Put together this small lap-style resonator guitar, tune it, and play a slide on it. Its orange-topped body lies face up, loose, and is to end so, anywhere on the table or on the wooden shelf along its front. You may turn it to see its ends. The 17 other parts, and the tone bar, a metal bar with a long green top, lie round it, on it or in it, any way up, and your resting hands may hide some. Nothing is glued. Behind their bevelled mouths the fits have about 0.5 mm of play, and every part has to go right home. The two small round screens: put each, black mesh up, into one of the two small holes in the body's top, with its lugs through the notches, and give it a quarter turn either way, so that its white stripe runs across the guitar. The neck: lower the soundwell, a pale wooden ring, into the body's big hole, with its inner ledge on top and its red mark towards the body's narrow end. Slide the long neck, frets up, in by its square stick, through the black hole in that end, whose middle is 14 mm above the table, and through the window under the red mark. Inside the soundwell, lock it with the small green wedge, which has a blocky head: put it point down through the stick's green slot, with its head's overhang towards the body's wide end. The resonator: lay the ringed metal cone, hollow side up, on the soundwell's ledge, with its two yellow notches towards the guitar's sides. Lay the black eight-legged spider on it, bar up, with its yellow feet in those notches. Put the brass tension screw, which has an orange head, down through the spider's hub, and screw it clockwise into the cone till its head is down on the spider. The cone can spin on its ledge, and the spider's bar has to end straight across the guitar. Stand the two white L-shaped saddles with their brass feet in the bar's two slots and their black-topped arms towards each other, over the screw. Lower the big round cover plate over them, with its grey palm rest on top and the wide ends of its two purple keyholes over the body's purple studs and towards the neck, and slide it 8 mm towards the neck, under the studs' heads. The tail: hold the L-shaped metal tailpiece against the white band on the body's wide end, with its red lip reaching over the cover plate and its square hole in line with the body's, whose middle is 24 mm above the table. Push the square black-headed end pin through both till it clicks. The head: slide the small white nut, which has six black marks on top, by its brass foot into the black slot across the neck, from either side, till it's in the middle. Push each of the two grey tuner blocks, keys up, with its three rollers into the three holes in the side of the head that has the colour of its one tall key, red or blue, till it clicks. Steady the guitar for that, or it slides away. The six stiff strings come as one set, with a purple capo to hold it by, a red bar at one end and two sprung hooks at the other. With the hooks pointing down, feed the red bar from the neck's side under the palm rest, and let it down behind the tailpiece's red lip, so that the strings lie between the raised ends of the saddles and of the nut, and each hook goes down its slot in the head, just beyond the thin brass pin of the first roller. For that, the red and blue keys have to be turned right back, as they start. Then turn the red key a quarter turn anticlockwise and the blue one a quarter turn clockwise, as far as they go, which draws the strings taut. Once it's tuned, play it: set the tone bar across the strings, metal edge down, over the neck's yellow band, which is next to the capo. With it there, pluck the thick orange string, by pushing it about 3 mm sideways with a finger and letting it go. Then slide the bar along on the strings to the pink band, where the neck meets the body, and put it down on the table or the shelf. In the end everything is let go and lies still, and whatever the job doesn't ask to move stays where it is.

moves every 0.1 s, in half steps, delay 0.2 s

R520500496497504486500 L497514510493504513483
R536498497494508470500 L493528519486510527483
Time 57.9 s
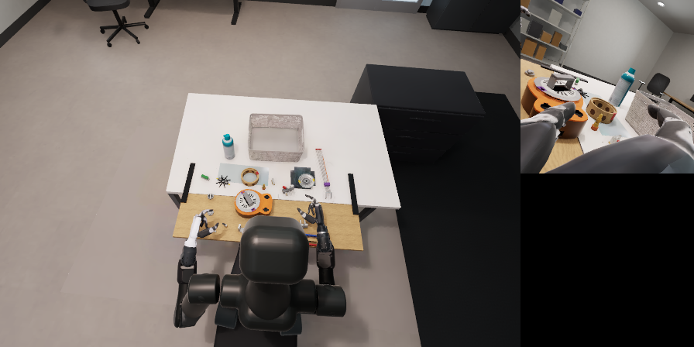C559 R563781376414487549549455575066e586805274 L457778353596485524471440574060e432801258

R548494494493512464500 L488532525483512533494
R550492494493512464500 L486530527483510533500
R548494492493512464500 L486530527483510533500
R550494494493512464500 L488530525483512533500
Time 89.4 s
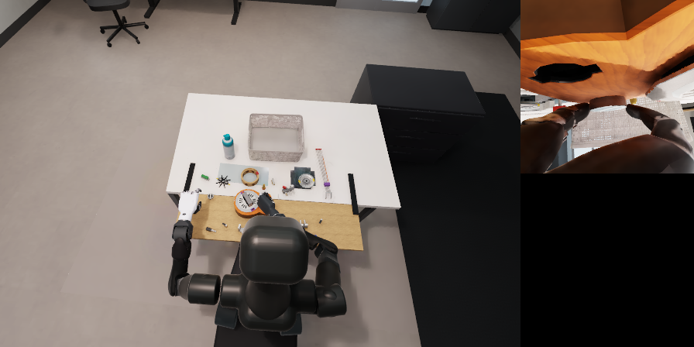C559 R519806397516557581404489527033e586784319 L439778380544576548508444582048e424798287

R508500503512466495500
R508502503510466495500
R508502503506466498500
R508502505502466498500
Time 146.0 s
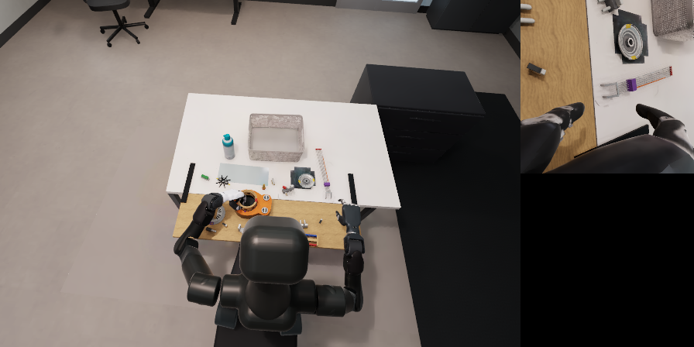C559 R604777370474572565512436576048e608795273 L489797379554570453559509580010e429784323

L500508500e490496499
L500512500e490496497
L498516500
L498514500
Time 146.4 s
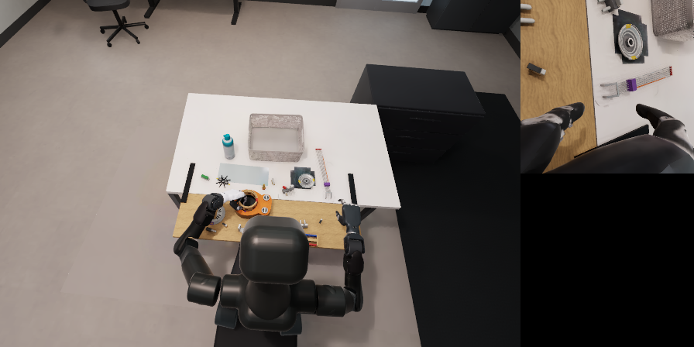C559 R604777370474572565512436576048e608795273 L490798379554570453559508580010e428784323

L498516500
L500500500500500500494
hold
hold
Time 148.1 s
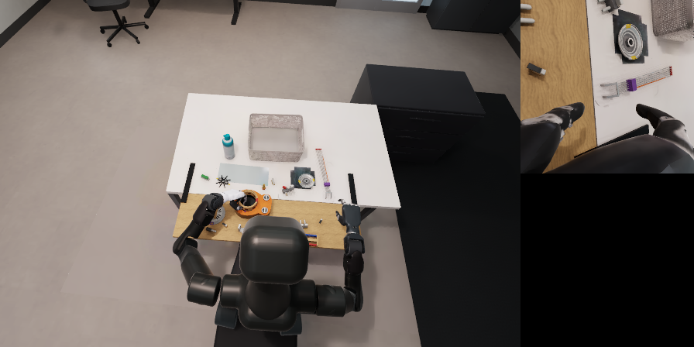C559 R604777370474572565512436576048e608795273 L489797379554570453559508580010e428783323

hold
hold
L498500500502498502494
L498498504502496504494
hold
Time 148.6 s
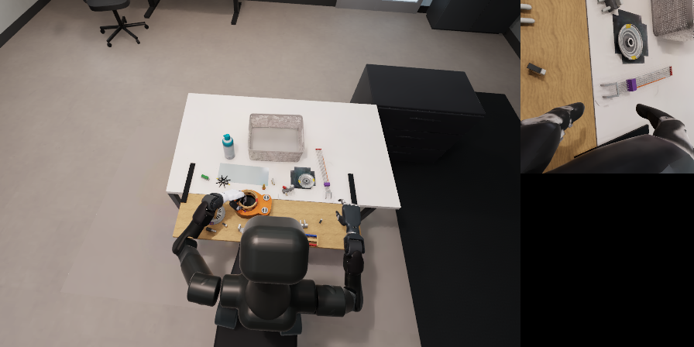C559 R604777370474572565512436576048e608795273 L489797379554571454558508581010e427783323

hold
hold
hold
L500502498500500498494
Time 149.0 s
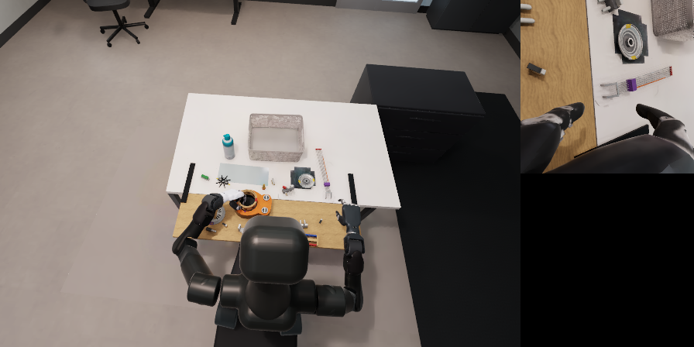C559 R604777370474572565512436576048e608795273 L489797380554571455557508582010e427783323

L502504498500500496494
L502508498
L500510500
L500508498
L500504498
L498500498
L496500500
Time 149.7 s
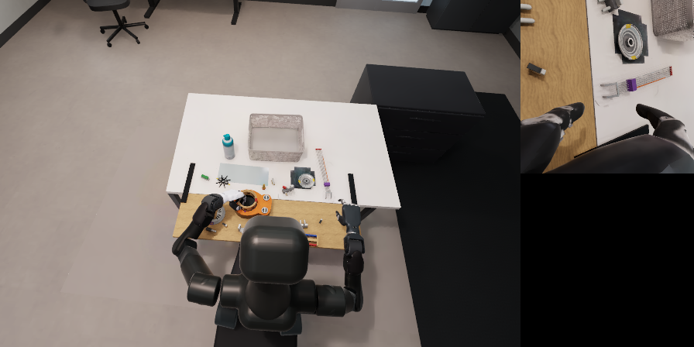C559 R604777370474572565512436576048e608795273 L489798379554571455557508582010e427783322

L496498504
L498498506
L502500504
L506502504
L506502500
L504504498
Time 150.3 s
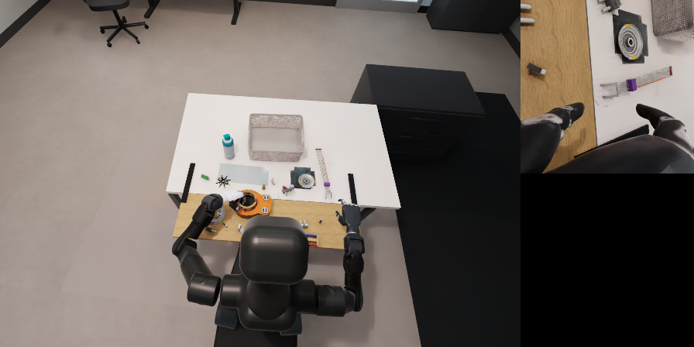C559 R604777370474572565512436576048e608795273 L488798379554571455557508582010e427784322

L502502496
L498500496
L498500496
L496500496
L496500502
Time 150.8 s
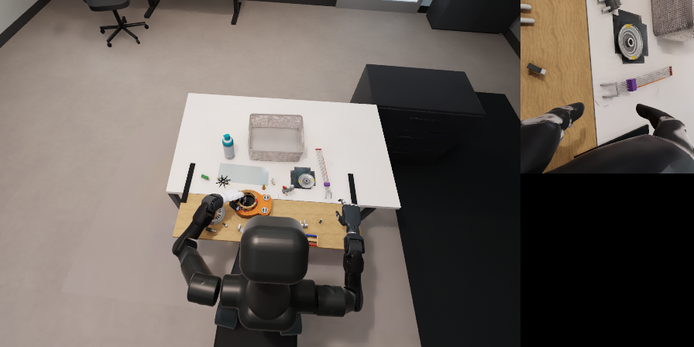C559 R604777370474572565512436576048e608795273 L489798379554571455558507581010e427784322

L496500506
L500500506
L502502504
L504504500
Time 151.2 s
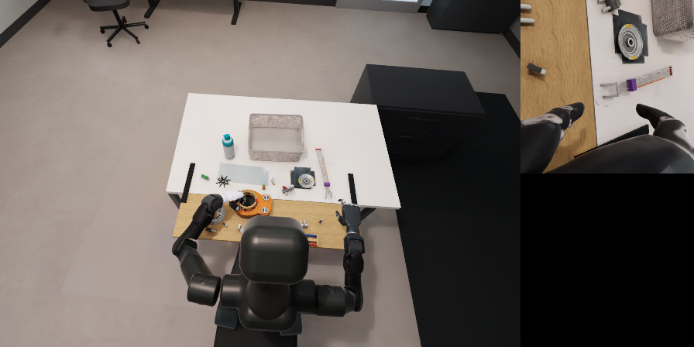C559 R604777370474572565512436576048e608795273 L488798379554571455557508582010e427784322

L502506496
L500512498
L500516500
L502514500
L502514498
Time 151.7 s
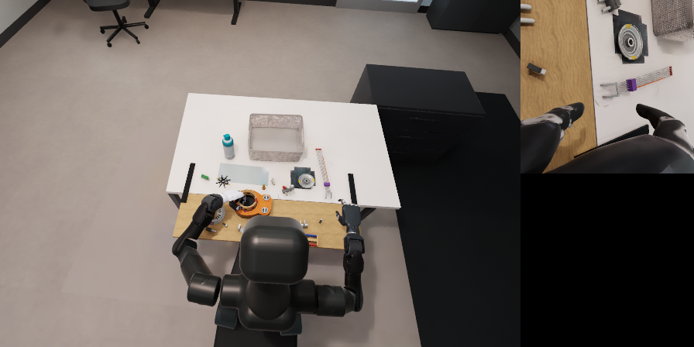C559 R604777370474572565512436576048e608795273 L489799380555571455557507582010e427784322

L500516500
L500512500
L500514500
L502516500
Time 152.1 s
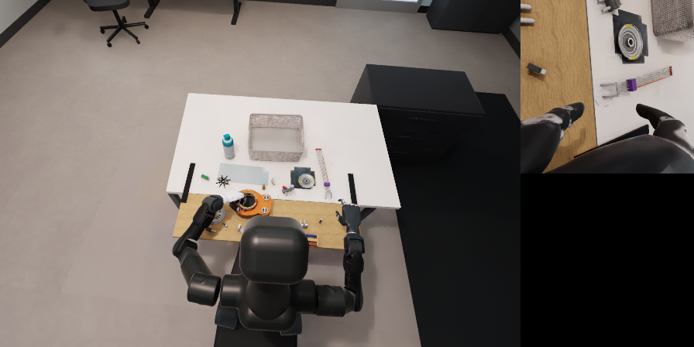C559 R604777370474572565512436576048e608795273 L489801379555571455557507581010e427785321

L500514500
L500514500
L502516500
L500512500
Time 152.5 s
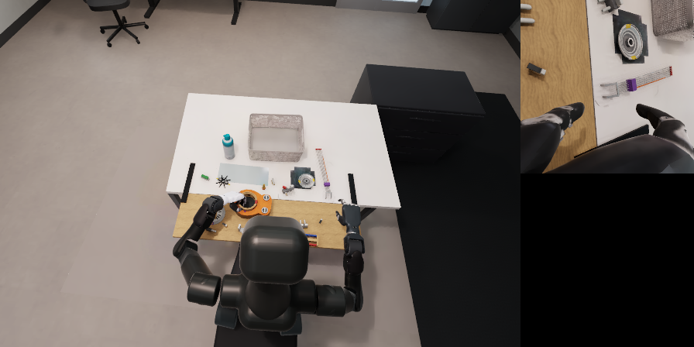C559 R604777370474572565512436576048e608795273 L489803379555571455557507581010e428786320

L500508500
hold
hold
hold
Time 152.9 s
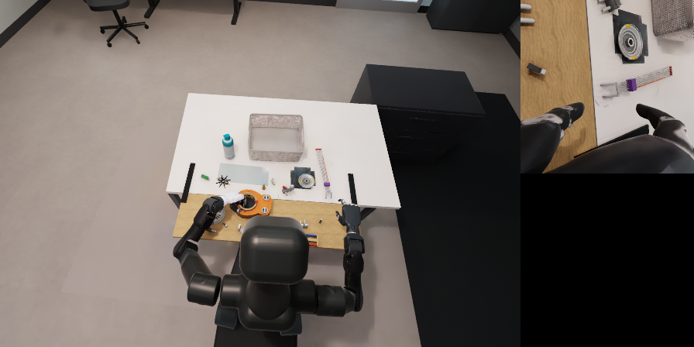C559 R604777370474572565512436576048e608795273 L489805379555571455557507581010e428786320

L500502500500500500520
L500500500500500500520
L500500500500500500511
hold
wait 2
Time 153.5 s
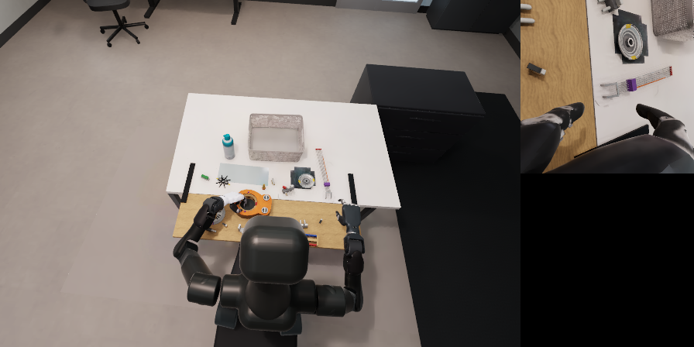C559 R604777370474572565512436576048e608795273 L489805379555571455557507581020e428786320

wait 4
L491476509
L479452518
L483460517
L489478513
L498496502
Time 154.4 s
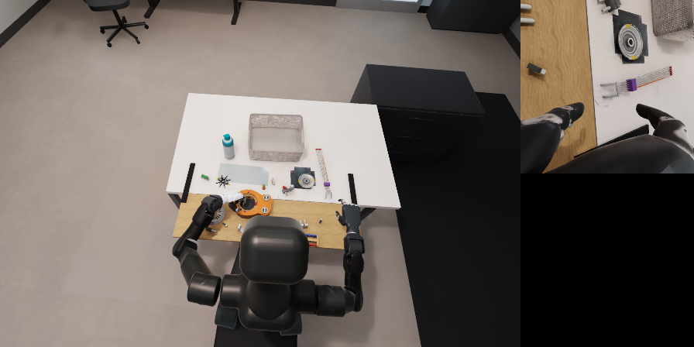C559 R604777370474572565512436576048e608795273 L487800381554571456558507581020e427784321

hold
hold
L521498516512504505528
L543496537529508510528
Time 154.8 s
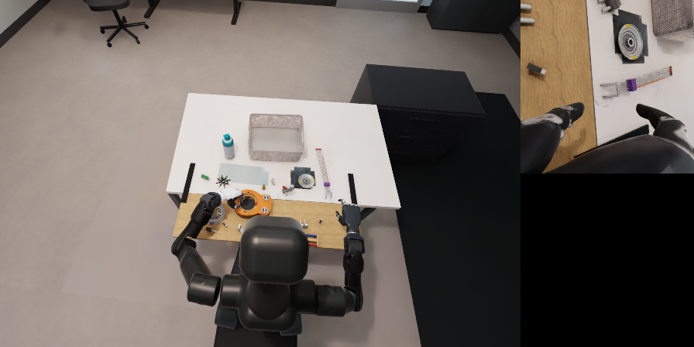C559 R604777370474572565512436576048e608795273 L486799382554572456557506582020e427783323

L559488541535512509513
L561478539535514509500
L561476537535516509500
L563476533535516509500
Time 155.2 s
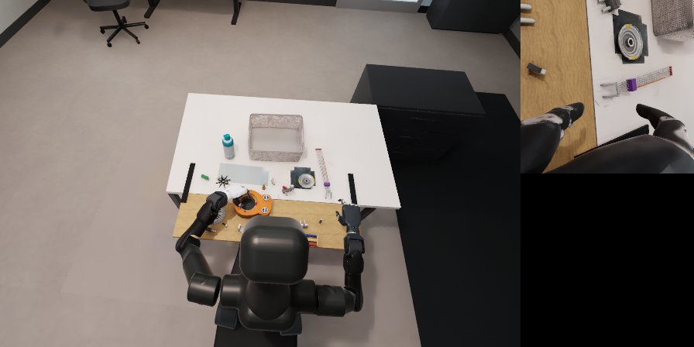C559 R604777370474572565512436576048e608795273 L494798389547583469562494578045e432783326

L562474527535518507500
L564472521535518505500
L562472517535518507500e535498517
L563472513533520507500
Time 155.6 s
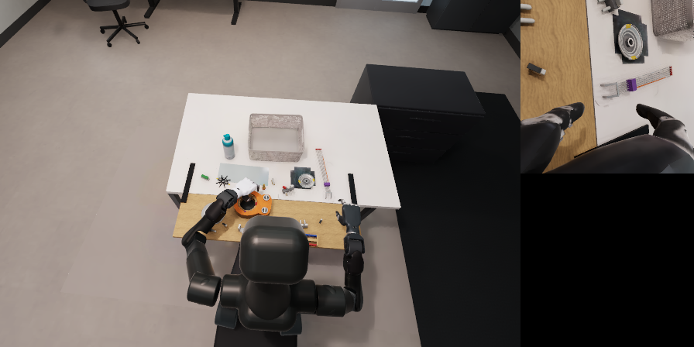C559 R604777370474572565512436576048e608795273 L506794395539591487571480568045e438782331

L567472507533522505500
L565472505533522505500
L564472497531524506500
L564472495531524506500
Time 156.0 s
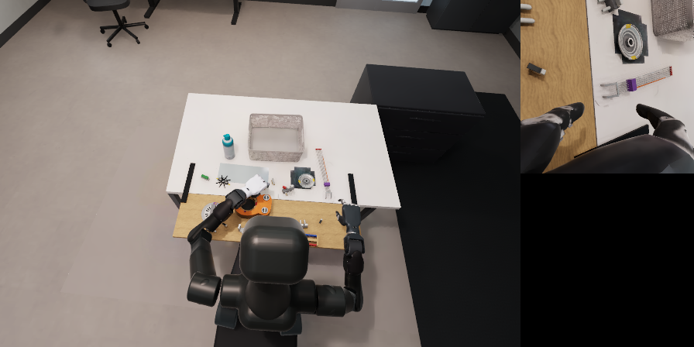C559 R604777370474572565512436576048e608795273 L518789397534594504580469551045e444781334

L563474491531524506500
L563476485529526506500
L561480479528528504500e510474523
L561480479528528504500e506468526
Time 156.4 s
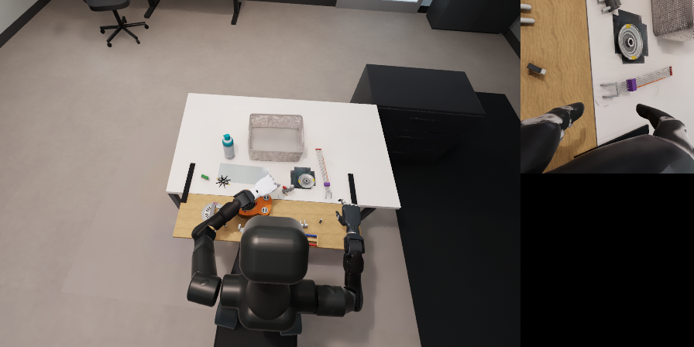C559 R604777370474572565512436576048e608795273 L529785395532593518588464530045e448779337

L554484476529526508500
L550484476529526508500
L552486468527530506500
L553492462525530508500e510464527
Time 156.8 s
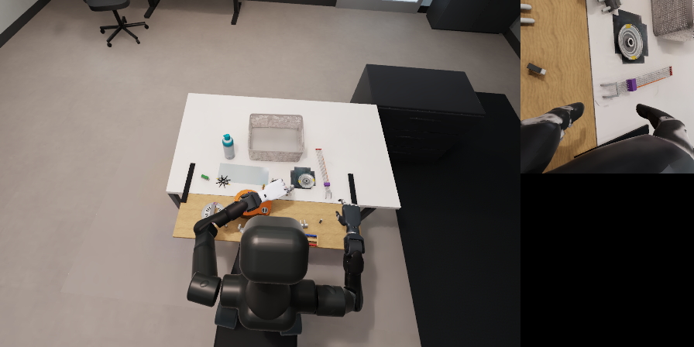C559 R604777370474572565512436576048e608795273 L540782391533589530593463505045e450774341

L549494460525530508500e506458530
L545494462527530508500
L537498463525530508500
L537502457523532508500e512460523
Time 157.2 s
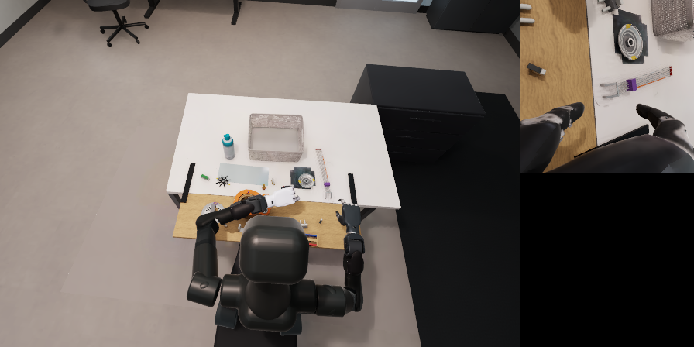C559 R604777370474572565512436576048e608795273 L550781383537585538593469479045e453769345

L534508451523532510500e512456525
L531508455523532512500
L524510454521532510500
L522514452521532510500
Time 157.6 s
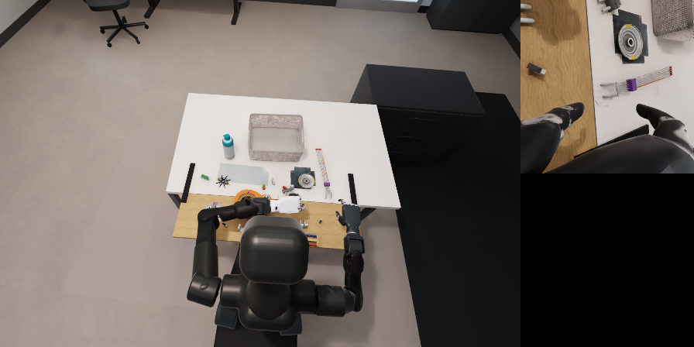C559 R604777370474572565512436576048e608795273 L556783374541581542587479455045e455763349

L518520450519534513500e518454521
L514522451517534513500e520446522
L505522457519532515500
L501524458519532515500
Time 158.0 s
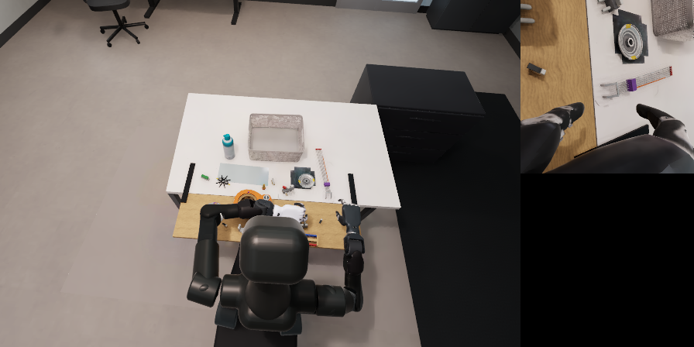C559 R604777370474572565512436576048e608795273 L559787364544579542575493434045e458757352

L497528458515534515500
L493532458513534517500e525452516
L487532463515532517500e525446516
L483532465518534519500
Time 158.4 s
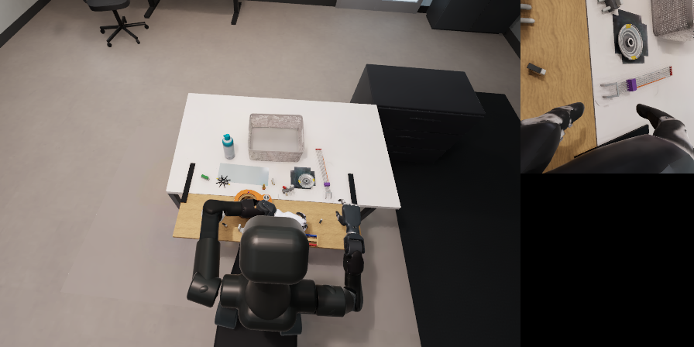C559 R604777370474572565512436576048e608795273 L559793355546579540558507419045e461751354

L477532468516532519500
L474534470514532519500
L468536472512532521500e529454508
L464534477512530521500e533450507
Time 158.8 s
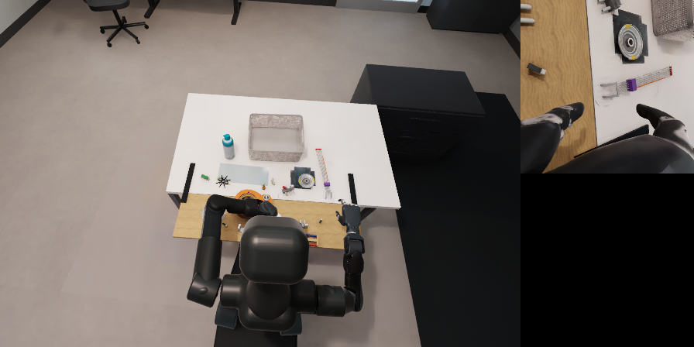C559 R604777370474572565512436576048e608795273 L554800348545581537536521409045e466743356

L477518490509518515500
L480514496507516511500
L475516492507518513500
L473518494507516513500e522470502
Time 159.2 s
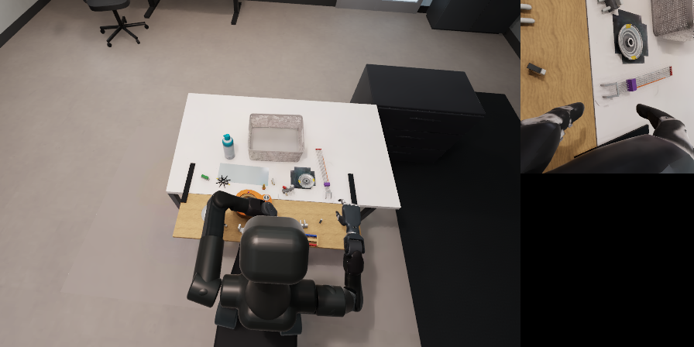C559 R604777370474572565512436576048e608795273 L549804345542584534519529406045e470737357

L482512495505512510500e522470500
L488512499505510508500
L494514500502506504500
L498514500502504504500
